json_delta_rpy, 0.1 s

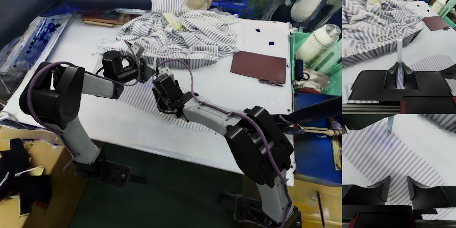R 338 132 21, 56 41 -72, 58 -82 -2, 52. L 448 227 62, 79 -53 -30, -49 -85 21, 11. Camera 2 -3 704, 37 14 -92, 24 -97 -5

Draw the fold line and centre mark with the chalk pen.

{"right": {"position": {"x": -0.5, "y": -0.3, "z": 0.0}}, "left": {"position": {"x": 0.0, "y": -0.2, "z": -0.6}, "grip": 0.00}}
